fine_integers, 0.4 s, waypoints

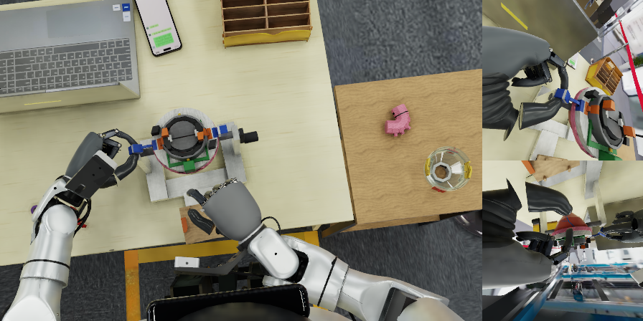R 284 32 190, 54 61 -58, 75 -2 66, 29, tips 68 93 119, 66 122 143, 46 91 76, 21 106 83, 1 113 79. L 396 130 188, 6 -94 -35, -100 -6 1, 13, tips 58 -114 89, 56 -131 122, 32 -104 59, 13 -114 66, -8 -116 61. Camera 140 -43 1233, 20 -2 -98, -12 -99 0
28424,3200,18952,17050,21633,14078,2914,6804,9309,11865,6608,12176,14295,4573,9051,7565,2071,10579,8308,99,11329,7873,39622,13020,18752,15265,-14180,10458,1259,5808,-11432,8910,5559,-13150,12213,3188,-10367,5909,1289,-11372,6615,-824,-11557,6108

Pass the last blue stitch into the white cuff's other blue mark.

28424,3200,18952,17035,21644,14068,3267,6802,9312,11860,6585,12116,14274,4577,9058,7552,2071,10579,8308,99,11329,7873,39628,12972,18942,16192,-14973,9656,0,5809,-11421,8940,5556,-13135,12206,3188,-10367,5908,1289,-11372,6615,-824,-11557,6107
